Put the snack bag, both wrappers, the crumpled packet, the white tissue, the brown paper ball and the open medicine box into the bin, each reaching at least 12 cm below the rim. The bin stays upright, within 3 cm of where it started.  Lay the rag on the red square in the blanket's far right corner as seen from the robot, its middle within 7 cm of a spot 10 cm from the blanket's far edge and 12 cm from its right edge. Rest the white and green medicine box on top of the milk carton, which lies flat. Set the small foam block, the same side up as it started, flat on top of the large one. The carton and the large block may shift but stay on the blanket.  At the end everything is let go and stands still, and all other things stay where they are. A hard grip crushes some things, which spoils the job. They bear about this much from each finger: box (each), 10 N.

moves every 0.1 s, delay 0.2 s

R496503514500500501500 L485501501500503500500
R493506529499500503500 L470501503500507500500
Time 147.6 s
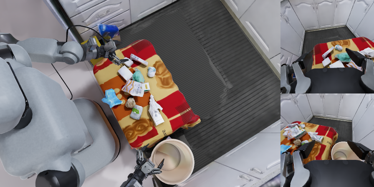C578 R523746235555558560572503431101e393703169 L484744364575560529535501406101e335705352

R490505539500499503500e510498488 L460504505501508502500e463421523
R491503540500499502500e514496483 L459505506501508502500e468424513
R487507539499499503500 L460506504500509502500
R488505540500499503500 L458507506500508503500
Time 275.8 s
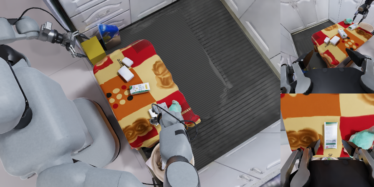C578 R526784278491599515590502544072e529634215 L433746369579562496494501400101e306655331

R498501505
R499501502
hold
hold
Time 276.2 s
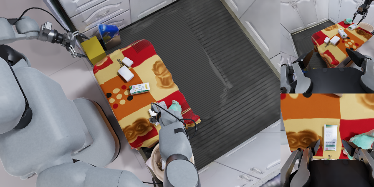C578 R526784280491598515589501546072e529635216 L433746369579562496494501400101e306655331

hold
R500515501501501500495
R500530501501502500495
R499532498500502500495
R500522499500501500495
R501514501500500500495
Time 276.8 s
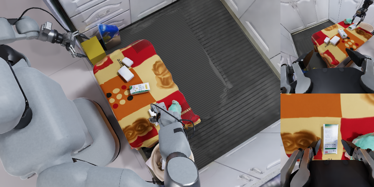C578 R526791280491598517590501545069e530639217 L433746369579562496494501400101e306655331

R501508501500500500495e501510498
R501504501500500500495e501507496
R500502500500501500495
R500501499500500500495
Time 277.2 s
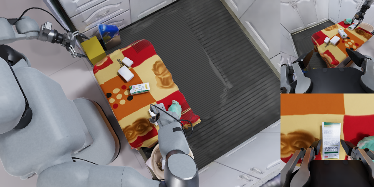C578 R525796280491598517590501545063e530644219 L433746369579562496494501400101e306655331

R500500499500500500495
R500500499500500500495
R500500499500500500495
R500500499500500500495
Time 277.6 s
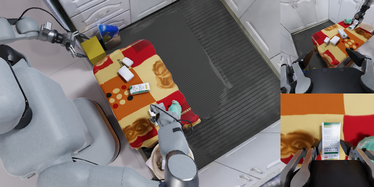C578 R526796280491598517590500544058e530645218 L433746369579562496494501400101e306655331

hold
hold
hold
hold
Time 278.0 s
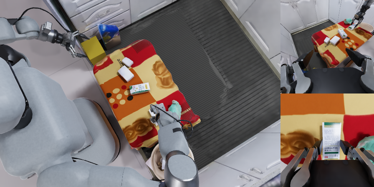C578 R526796280491598517590500544053e530645218 L433746369579562496494501400101e306655331

hold
R500500500500500500495
R500500500500500500495
hold
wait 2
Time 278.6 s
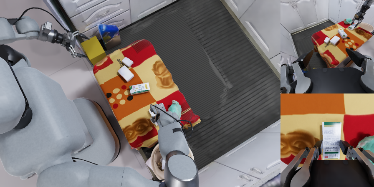C578 R526796280491598517590500544049e530645218 L433746369579562496494501400101e306655331

hold
R500500500500500500495
R500500500500500500495
R500500500500500500495
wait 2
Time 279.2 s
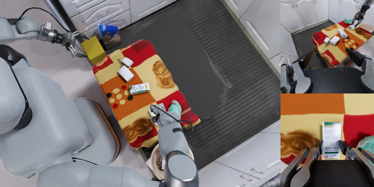C578 R526796280491598517590500544046e530645218 L433746369579562496494501400101e306655331

hold
R500491500500500500508
R500482500
R501470501
R500463501
R500475502
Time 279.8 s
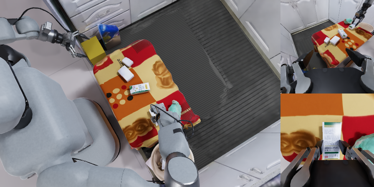C578 R526791280491598516590500544046e530642216 L433746369579562496494501400101e306655331

R499490501e499497492
R498499499e500504495
hold
hold
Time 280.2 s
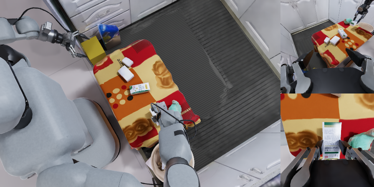C578 R526783280492598517590500544046e529636213 L433746369579562496494501400101e306655331

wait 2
R493499509500492501500
R488498519500483500500
R488496525500479499500
R488496524500480500500
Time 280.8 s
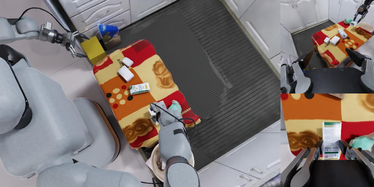C578 R524783282489598516586501551046e529636215 L433746369579562496494501400101e306655331

R489496524500480500500e499501526
R490496525500480499500e499502525
R488496526501480500500
R487496525501479500500
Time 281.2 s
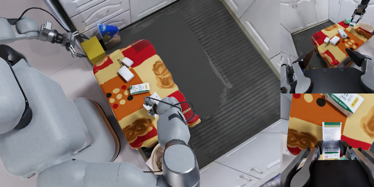C578 R518782291485598511567501574046e529635227 L433746369579562496494501400101e306655331

R489497524500480499500
R488496524500480499500
R488496525500480500500e497508521
R488496525500480500500e498512517
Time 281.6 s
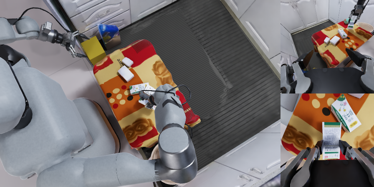C578 R513780300483598507542501591046e527635239 L433746369579562496494501400101e306655331

R487497527501480500500
R486496526501479500500
R488496525501480500500e496513518
R489497525501480500500e498519514
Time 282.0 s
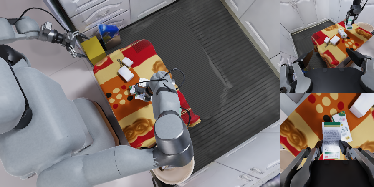C578 R507779309481598501513501599046e525638247 L433746369579562496494501400101e306655331

R491499517501489500500
R493505514500494500500
R496510511500495500500e500522504
R494512512500495500500e502527502
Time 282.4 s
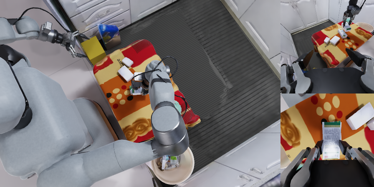C578 R503778317481598498491501600046e524643253 L433746369579562496494501400101e306655331

R494510510501497501500
R496507509501497500500
R497505507500497500500
R498504506e502518496
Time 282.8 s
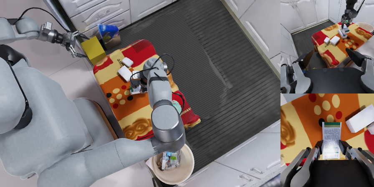C578 R501782320482598496485501599046e524651255 L433746369579562496494501400101e306655331

R500505503e504522490
R498506502
R499506501
R502505501
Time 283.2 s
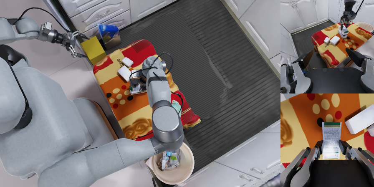C578 R500784322482598495482501598046e524656254 L433746369579562496494501400101e306655331

R502503501e502511494
R501502501e502510494
hold
hold
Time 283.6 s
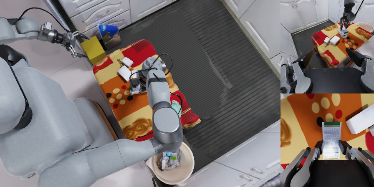C578 R500786322482598495482501598046e524659254 L433746369579562496494501400101e306655331

hold
hold
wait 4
R500500500500500500526 L512508500499493502500
R500500500500500500526 L524517500498487505500
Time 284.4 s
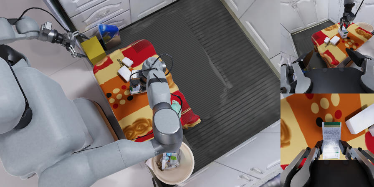C578 R500786322482598496482501598046e524660253 L433746369579562496494501400101e306655332

R500500500500500500520 L534518492496486505500
R500500500500500500506e502510493 L535518492496486504500
R501485500e504504488 L530515492497488503500
R499470502 L525511493498491503500
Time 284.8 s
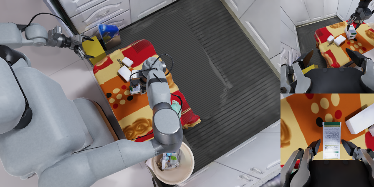C578 R501786322482598496482501598070e525660253 L441754371573567509514498401101e308662337

R502460504 L522510494498492503500
R503470502 L518506496499495502500
R504472496501506499500e506495480 L519508496498493502500
R504469491500512499500e508495471 L522513498498490503500
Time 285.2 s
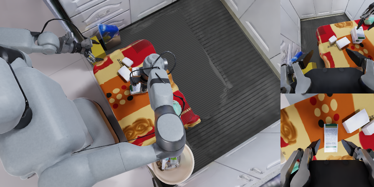C578 R501776322481598496483501599071e526657248 L450759370568572518528497404101e313673345

R503469492501512500500 L524511495498491502500e526530527
R506477485501511500500 L528513495498489503500e534538528
R513484474500513500500 L530518497498487506500
R516489468500514500500 L536519495497486505500
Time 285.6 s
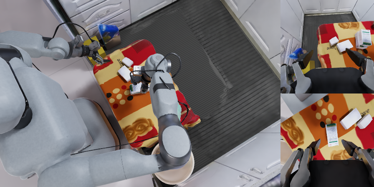C578 R503765319482598499499501600071e529654239 L456765370561575525542496410101e322687351

R516492468500514500500 L539517496496485503500e555568493
R515493468500514500500 L537519496496485504500e560558495
R515493468500514499500 L536519498498485505500
R508495480500508499500 L524511496498492503500
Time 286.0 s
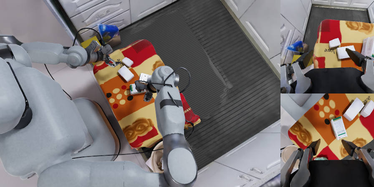C578 R510761307482598503520501598071e531651223 L467773369547582534562497421101e339711351

R506496484500506500500 L521510497498493502495e536516506
R507496484500507500500 L518512502499490504495e539513511
R511496482500508500500 L522513499499491504495
R506497487501506500500e497504480 L518509499499493502495
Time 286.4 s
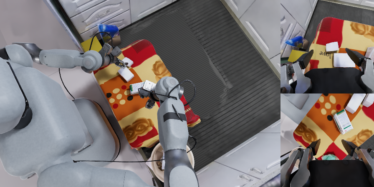C578 R514759298482598505533501594071e530650212 L476779369537585538573499432099e357724348

R506498489500505499500e497504482 L509505500499497501495e516500511
R504498490500504500500 L503502500500499500495e506491520
R503497492500503500500 L500499503501500500495
R503498493500503500500 L500500500500501500495
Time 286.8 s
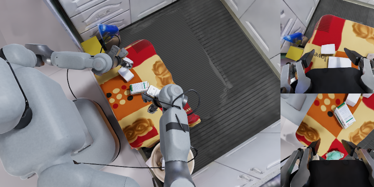C578 R517758293483598507542501591071e529651204 L481782368531586539578500438092e367728349

R502498494 L500499501501500500495
R503498494500502500500 L501499501501500500495e503493514
R503498495500502499500 Le504491517
R503498495500503499500 L500499503
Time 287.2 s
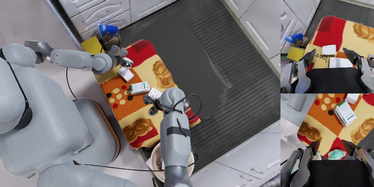C578 R518758290483598508545501589071e529651201 L481782369531586540578500438086e368726353

R502498496
R502499498
R501499499
hold
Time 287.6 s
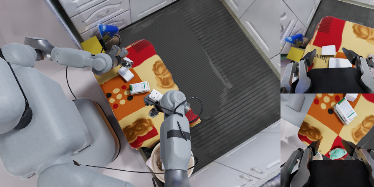C578 R519757288484598508548501588071e528650199 L482782369532586540578501438084e368724356

hold
hold
hold
hold
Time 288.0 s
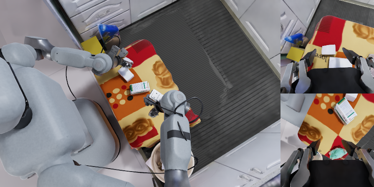C578 R519757288484598508548501588071e528650198 L482782369531586540578500438084e368724356

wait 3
L501515500
L502530500
L499535499
L497526497
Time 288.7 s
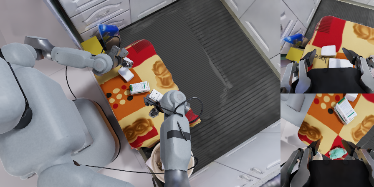C578 R519757288484598508548500588071e528650198 L482785369532586541578500438084e368724356

L498518498
L499509497499500501494
L498505498499500501494
L500501498499500500488
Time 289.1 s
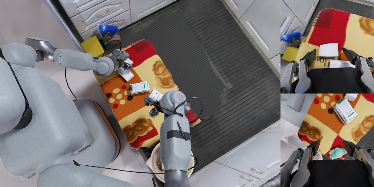C578 R519757288484598508548500588071e528650198 L482794369531586540578501438084e368725355

L500500499499500500488
L500500499500500500488
L500500499500500500488
L500501498500500500488
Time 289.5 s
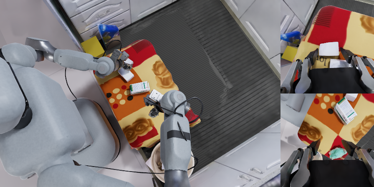C578 R519757288484598508548500588071e528650198 L482794369531586540578501438070e369725355

L500501499500500500488
L500501499500500500488
L499501499500500500488
L500500500500500500488
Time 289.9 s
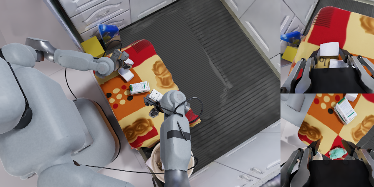C578 R519757288484598508548500588071e528650198 L482794369531586540578501438058e369725355

L500500500500500500494
L500500500500500500494
L500491500500500500494
L500482500500500500504
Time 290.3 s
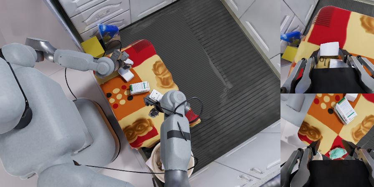C578 R519757288484598508548500588071e528650198 L482794369531586540578501438057e369725355

L502466501
L503457503
L505468503e504494512
L504486503e502494510
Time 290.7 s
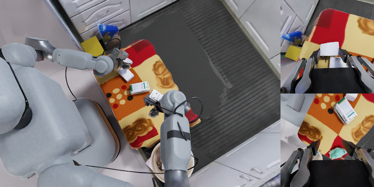C578 R519757288484598508548500588071e528650198 L481787368529587539578502438057e369725356

L501497502
L501498501
L501498501
L501498501
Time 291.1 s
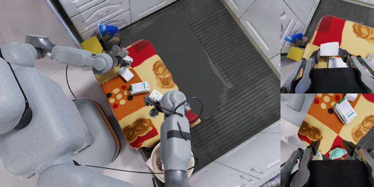C578 R519757288484598508548500588071e528650198 L482781369531587540578501438057e369723358

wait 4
L498498486500504500500
L496495471500508500500
L495495462499510500500
L496498475499507500500e497495506
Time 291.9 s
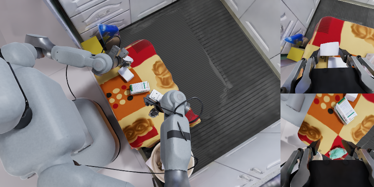C578 R519757288484598508548500588071e528650198 L482780366532586539576501435057e369723359

L496505481500505500500e498495506
L497508482500505500500
L497509479499505501500
L496508483500503501500
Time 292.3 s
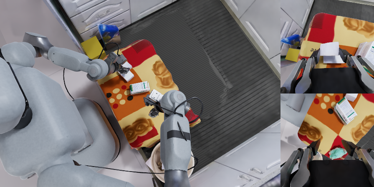C578 R519757288484598508548500588071e528650198 L481780356536586536570500429057e367722360

L498507486500503500500
L497507487
L498508493
L498509496e501499502
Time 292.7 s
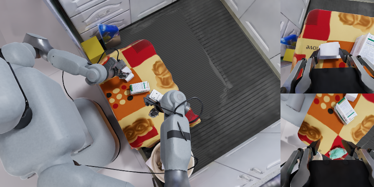C578 R519757288484598508548500588071e528650198 L480782350538586534567500425057e367722359

L498510498e501499502
L499507500
L500505500
L500505500
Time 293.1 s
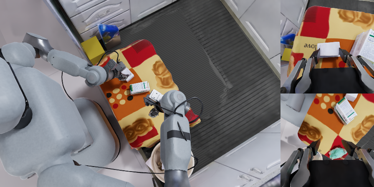C578 R519757288484598508548500588071e528650198 L480785349538586534566500425057e367722359

L500504499
L500503499
L500502499
hold
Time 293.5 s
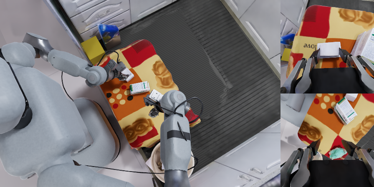C578 R519757288484598508548500588071e528650198 L480786349538586534566501425057e367722359

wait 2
L500501499500500500526
L500501499500500500526
L499501499500500501520
L499500499500500501506
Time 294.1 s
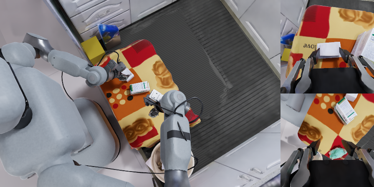C578 R519757288484598508548500588071e528650198 L480786349538586534566500425069e367722359

hold
hold
hold
L497475497
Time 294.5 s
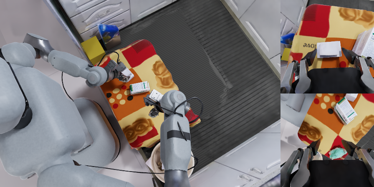C578 R519757288484598508548500588071e528650198 L480787349537587534566501425081e367722359

L493451494
L500445495
L503454499
L503475501
L501489503e502493511
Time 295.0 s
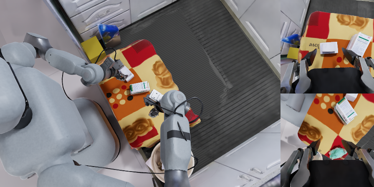C578 R519757288484598508548500588071e528650198 L477772347537587533566501425081e368722359

Le502495507
Le502495507
Le502495507
Le503495507
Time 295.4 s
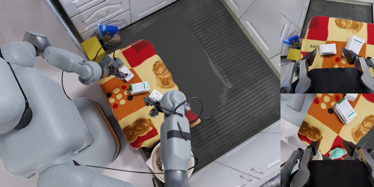C578 R519757288484598508548500588071e528650198 L478768347539586533566499425081e368721361

Le503496507
Le503496507
Le503496507
Le503496507
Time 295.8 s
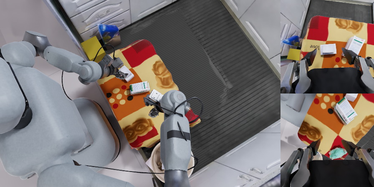C578 R519757288484598508548500588071e528650198 L478768347539586533566499425081e368721361

Le503496507
Le503496507
Le503496507
Le503496507
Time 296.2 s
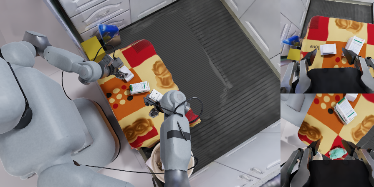C578 R519757288484598508548500588071e528650198 L478767347539586533566499425081e368721361

done
